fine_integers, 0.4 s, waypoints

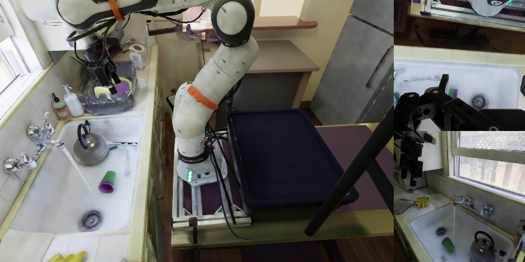R 262 -95 428, -30 9 -95, -9 99 12, 89. Camera 4 626 862, -4 -74 -67, -100 5 0
26154,-9452,42804,1540,-28381,-1501,8880

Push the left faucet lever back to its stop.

28271,-8564,41082,1540,-28381,-1501,4591
